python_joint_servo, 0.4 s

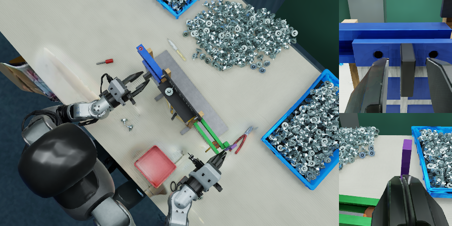R joints 1 -69 -28 -43 90 29 -33, 313 -227 250, 98 2 -21, 2 -100 0, 0. L joints -10 33 -21 -42 -27 21 32, 315 104 173, 99 -13 1, -13 -99 -2, 27. Camera 201 -133 1013, 11 12 -99, 72 -69 0
right.servo_j([0.014, -1.213, -0.483, -0.759, 1.574, 0.507, -0.580])
right.gripper.move(0.000)
left.servo_j([-0.179, 0.577, -0.363, -0.731, -0.475, 0.364, 0.564])
left.gripper.move(0.027)

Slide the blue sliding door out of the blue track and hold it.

left.servo_j([-0.238, 0.552, -0.356, -0.665, -0.489, 0.370, 0.554])
left.gripper.move(0.028)
